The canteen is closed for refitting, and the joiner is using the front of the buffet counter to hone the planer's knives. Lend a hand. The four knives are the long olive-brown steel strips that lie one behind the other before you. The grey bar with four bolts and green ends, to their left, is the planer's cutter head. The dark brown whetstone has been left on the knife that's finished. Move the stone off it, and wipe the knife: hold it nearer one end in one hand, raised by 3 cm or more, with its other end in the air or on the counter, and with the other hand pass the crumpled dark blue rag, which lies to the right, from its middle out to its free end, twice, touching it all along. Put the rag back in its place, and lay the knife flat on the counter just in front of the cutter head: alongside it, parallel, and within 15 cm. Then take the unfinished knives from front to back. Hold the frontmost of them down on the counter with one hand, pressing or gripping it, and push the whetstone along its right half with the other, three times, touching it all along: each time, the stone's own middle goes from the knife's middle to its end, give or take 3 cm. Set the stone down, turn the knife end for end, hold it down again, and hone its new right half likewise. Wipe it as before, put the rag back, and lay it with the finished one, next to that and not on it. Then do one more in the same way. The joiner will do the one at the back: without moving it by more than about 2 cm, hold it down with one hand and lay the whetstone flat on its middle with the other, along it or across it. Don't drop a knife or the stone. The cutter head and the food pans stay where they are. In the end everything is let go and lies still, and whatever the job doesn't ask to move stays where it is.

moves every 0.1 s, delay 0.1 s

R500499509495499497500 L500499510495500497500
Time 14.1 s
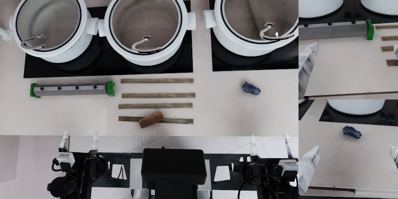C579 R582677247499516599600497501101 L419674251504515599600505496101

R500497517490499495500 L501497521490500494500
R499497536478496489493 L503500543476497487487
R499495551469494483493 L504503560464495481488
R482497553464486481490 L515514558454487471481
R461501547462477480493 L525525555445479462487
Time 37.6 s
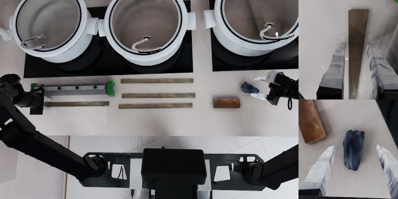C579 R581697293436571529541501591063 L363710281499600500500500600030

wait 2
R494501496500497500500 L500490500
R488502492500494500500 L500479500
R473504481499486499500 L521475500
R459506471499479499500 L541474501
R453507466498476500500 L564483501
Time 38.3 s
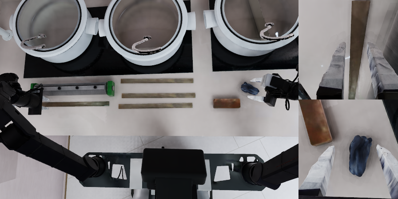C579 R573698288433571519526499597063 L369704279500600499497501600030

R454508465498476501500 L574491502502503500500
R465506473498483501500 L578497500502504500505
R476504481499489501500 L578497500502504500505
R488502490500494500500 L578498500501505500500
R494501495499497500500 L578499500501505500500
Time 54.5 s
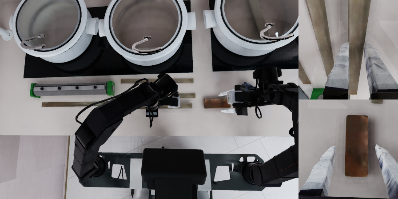C579 R549701277429570500500501600059 L483706277499600500500500400021

L500496500
L500496500
L501496500
L500497500
L501498500
hold
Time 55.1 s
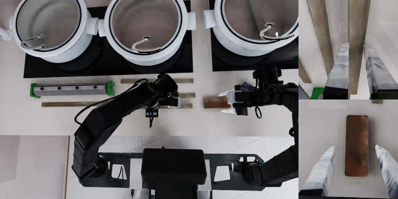C579 R549701277429570500500501600059 L483705276500600500500500400021

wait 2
L500500500500492500490
L500500500500484500490
L501499499500468500490
L501499498500454500490
L502499498500449500490
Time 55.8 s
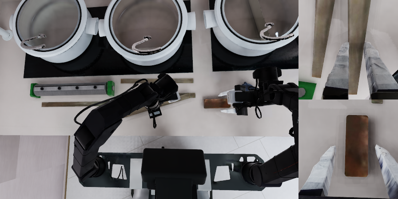C579 R549701277429570500500501600059 L483704276500600500546500411021

L501499498500448500490
L501499498500448500490
L501500498500448500490
L501500498500447500490
L500500499500448500490
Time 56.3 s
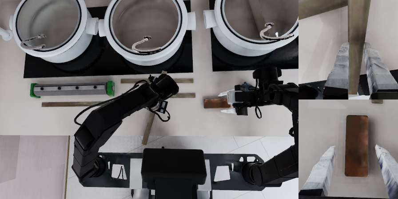C579 R549701277429570500500501600059 L484704275500600500600500492021

L499500500500448500490
L499501500500447500490
L499502501500447500490
L498502501500448500490
L498503502500448500490
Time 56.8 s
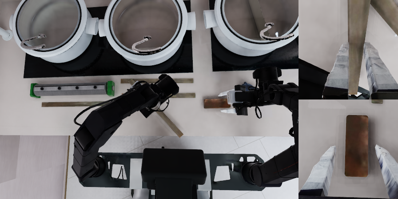C579 R549701277429570500500501600059 L484704275500600500560500580021

L498503503500447500490
L498510503500460500490
L498518502500474500490
L497518501499487501490
L497514500499497501490
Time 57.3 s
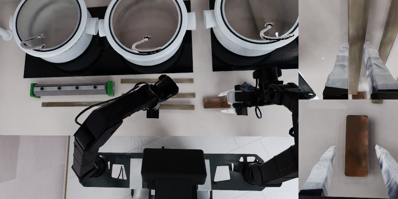C579 R549701277429570500500501600059 L484707276501600501503499600021

L498509500499499501519
L498505501499499500519
L498503501499500500515
L498503501
L498503501
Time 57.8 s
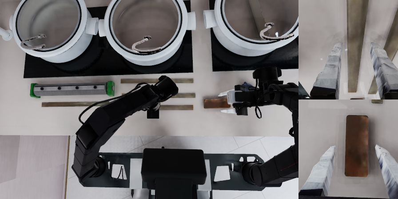C579 R549701277429570500500501600059 L483710276500600500501500600038

L498502501
L499502500
hold
hold
hold
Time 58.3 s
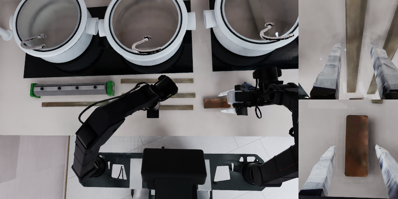C579 R549701277429570500500501600059 L483710276500600500501500600038

hold
R497504500 L494497500
R495507501 L488495500
R492513501500499500495 L469495500
R489517500499498500495 L455496500
R491516498 L444495499
R495514497 L441494499
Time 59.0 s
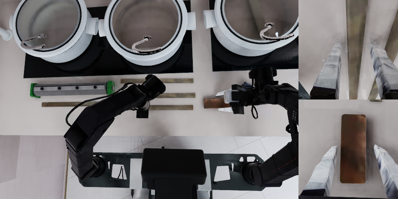C579 R547705279429570500500500600055 L471710276499600499503501600038

R497508498500499500460 L452497500
R498504497500499500460 L463501500502497500500
R498501498500499500460 L481505500
R498500499500499500463 L493507499
R498500499500499499463 L499504500500500500462
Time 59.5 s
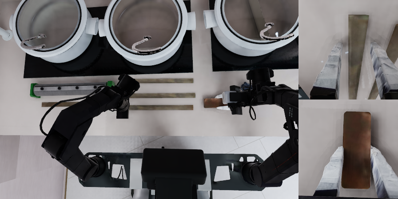C579 R547708279429570500500500600037 L453711276500600501501499600038

R498500499500499500463 L500502500500500500462
R498501499 L499502500500500500476
R498501499 L499502499499500500480
R498500499 L499502499499500500480
L499502499499500501480
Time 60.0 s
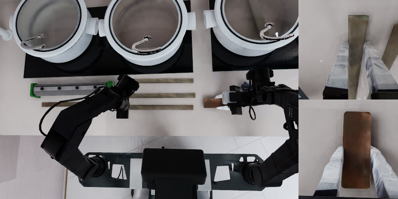C579 R547708279429570499499500600037 L453711276501600502501498600021

R498493499 L499502499
R498486500
R479483498
R461482499
R449486494503499501490 L500500499
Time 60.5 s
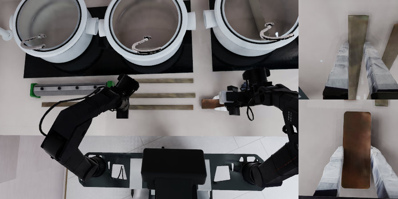C579 R539704278430571498500503600038 L453711276501600501501499600021

R449491492
R462493493
R475494497502499502490
R490496501
R496496501
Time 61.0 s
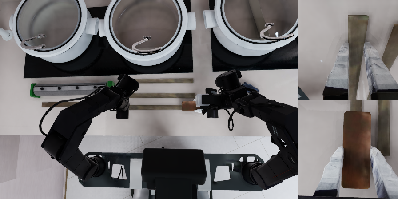C579 R523702275430571499500502600038 L453711276500600501501499600021

R500497502
R500497502
R500497502
R500497502
R500497501
R500497501
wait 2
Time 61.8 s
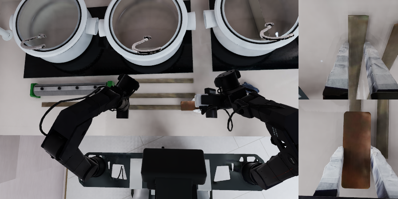C579 R523702275430571499500501600038 L453711276500600501501499600021

hold
R489501500
R477501499
R455503496
R441503496
R424505497502497501490
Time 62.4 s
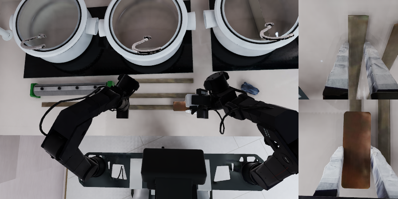C579 R509703275430572500502503600038 L453711276500600501501499600021

R415509498
R431512499502498501490
R453515499
R480511501
R493510501
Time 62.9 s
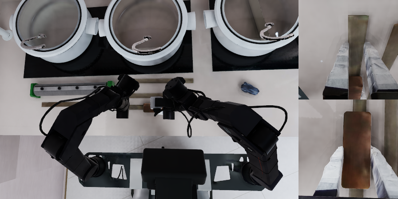C579 R482707275429570500500501600038 L453711276500600501501499600021

R512509499
R525509499
R545509499
R560509501499502496490
R566508502498502496490
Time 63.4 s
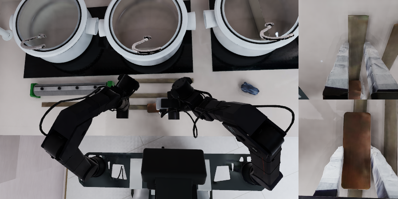C579 R490707275427568500498499600038 L453711276500600501501499600021

R567508501498502497490
R562507501498503497490
R558508500498503496490
R544507499498502497490
R533506500497503497490
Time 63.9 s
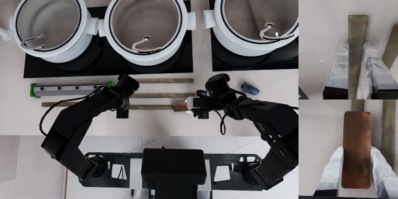C579 R519707275427569500499498600037 L453711276500600501501499600021

R509498499498502497490
R490490499498502497490
R458488498
R431487498
R415494499503496502490
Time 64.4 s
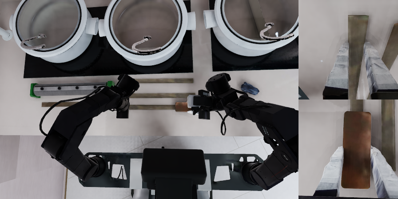C579 R509704275431572500503503600037 L453711276500600501501499600021

R412504499502497502490
R432512499
R454515499
R480511501
R494511500
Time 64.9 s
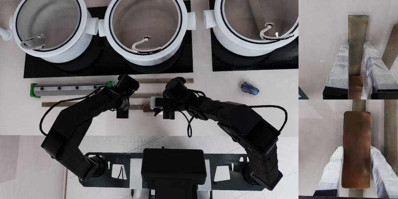C579 R483707275429570500501501600038 L453711276500600501501499600021

R512510499
R525509499
R545509499499500497490
R560510501499502496490
R567509502498503496490
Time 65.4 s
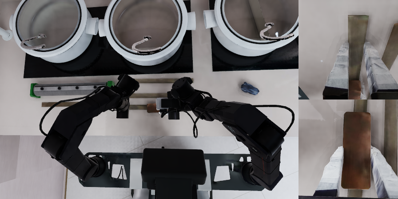C579 R493707275427568500498498600037 L453711276500600501501499600021

R567508501498502496490
R562508501498503496490
R557508500497503496490
R544507499498502497490
R534507499498503497490
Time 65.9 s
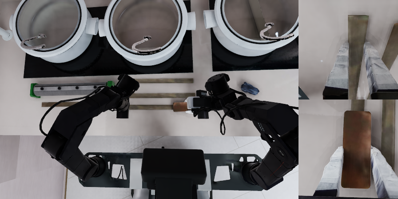C579 R519707275427569500499498600038 L454711276500600501501499600021

R509499498498502497490
R490490498497502497490
R458488498
R431487499
R415494499503496502490
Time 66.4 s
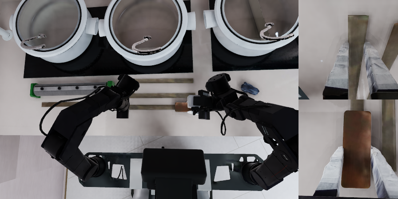C579 R509704275431572500503503600038 L454711276500600501501499600021

R412503499503497501490
R433512499502498501490
R454515498501498501490
R480512501
R493511501
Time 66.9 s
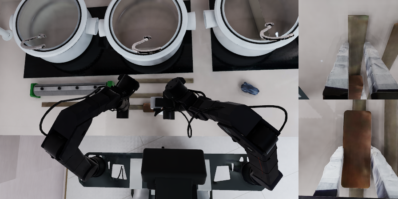C579 R482707275429570500501501600038 L454711276500600501501499600021

R512510499
R525510498
R545509499
R560510502499501496490
R567509502498502496490
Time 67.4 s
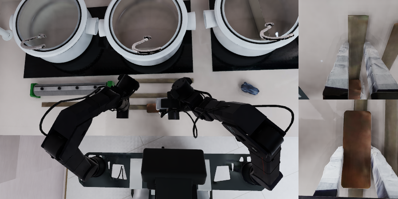C579 R493707275427569500498498600037 L454711276500600501501499600021

R567508501498503497490
R562508500498503497490
R558508499498503496490
R544507499498502497490
R534507499497502497490
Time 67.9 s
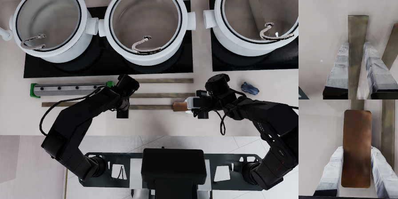C579 R517707275427568500498498600038 L454711276501600501501499600021

R523499499497502497490
R519491499498502497490
R534490500
R550490504
R563496506499503499490
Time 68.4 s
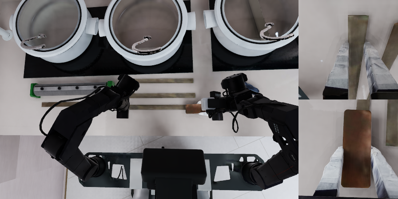C579 R534705273429570498498500600038 L454711276501600501501499600021

R566500505499503499490
R553507505498504499490
R537512504498504500490
R518513501
R508512500
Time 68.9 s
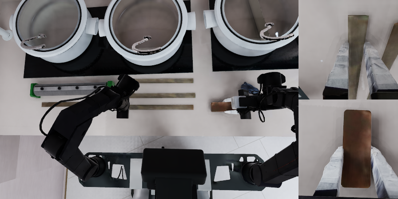C579 R556708275429571500500500600038 L454711276501600501501499600021

R501507499499500500519
R502504499499500500519
R502503499499500499516
R502503499
R502502499
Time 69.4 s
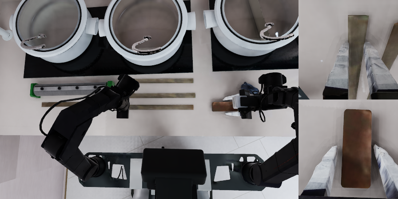C579 R555708275429570500500500600055 L454711276501600501501499600021

R502502499
R501502499
R501502500
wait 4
R500492499
R500485500
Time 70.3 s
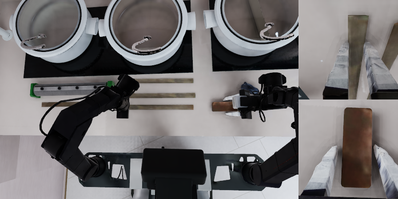C579 R556709274429570500500501600055 L454711276501600501501499600021

R508473507501504500506
R517465515502508499506
R533475527502515499505
R545489535502521499500
R549498536501523500500
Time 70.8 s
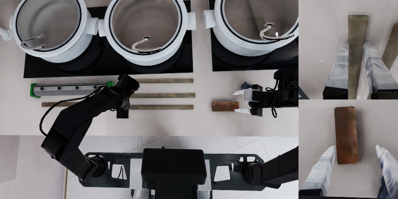C579 R567698282431572512519501598061 L454711276501600501501499600021

R547498534501521501500
R534497526502515501500
R523498518502509501500
R509498509501504501500
R503498505
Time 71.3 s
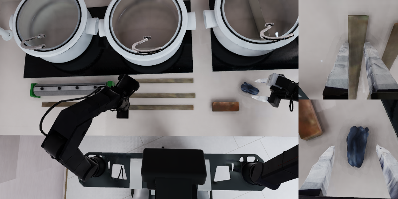C579 R582698292435571528541502591062 L454711276501600501501499600021

R500498502
R500498502
R500498502
R500498502
R500499502
hold
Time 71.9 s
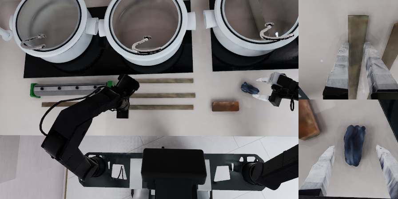C579 R582698292435570529541501591062 L454711276501600501501499600021

R497505501500501500500
R494511501500503500500
R490520500500505500496
R486525499499506500500
R488521497 L501493500500500502490
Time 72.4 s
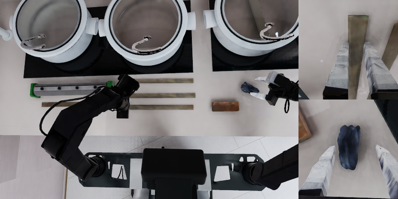C579 R581704295438570535550500587059 L454711276501600501501499600021

R493515496 L501486500500500505490
R496508498500499500460 L503478502501500507490
R497505498499499500460 L508473505502501507490
R497502498499499500460 L509471505503501507490
R497502498499499500468 L509471504503501507490
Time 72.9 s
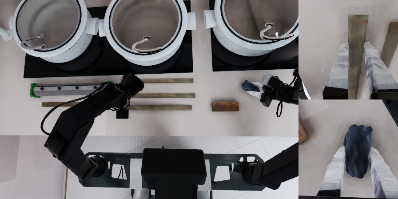C579 R580707294438570536550500587028 L452703275485599499500501600021

R497503498499499499473 L509474504502501506490
R497502498499499499474 L509477504502501504490
R497502498499499500474 L508486504
R498502498 L506492503
R499496499 L504495503
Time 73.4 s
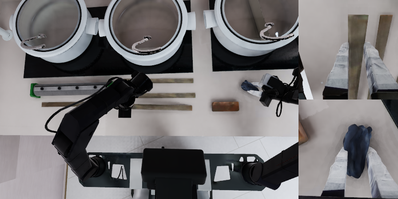C579 R580707294438570536550499587027 L454697276476597499501501600021

R499489499 L504495502
R492477499 L504495502
R486467503 L504495502
R484471505504499499490 L503496502
R486481504503499499490 L502496502
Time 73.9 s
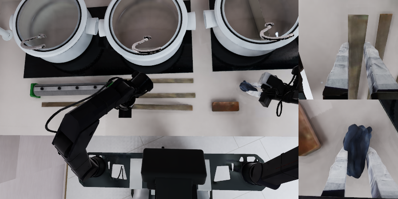C579 R576700293438571533550502587027 L454696276476597500501501600021

R492491502 L501497501
R498495502
R501496502
R501496502
R501496502
R501496502
R501496502
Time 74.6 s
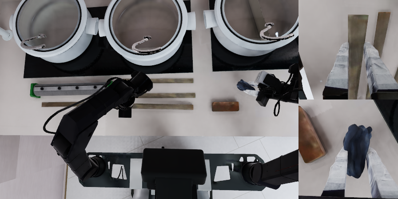C579 R573698293438571533549502587027 L454696276477597501501500600021

R501497502
R501498502
hold
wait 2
R491500496500497501490
R482500491500494501490
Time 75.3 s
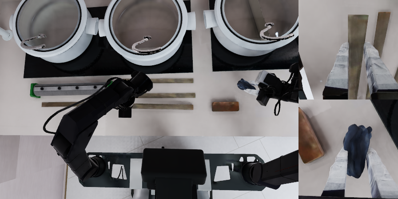C579 R573697294438571534548501587027 L454696276477597501501500600021

R459501481500486502490
R442502472499480503490
R431503466499476505490
R429502465500476506490
R427503468501479508490
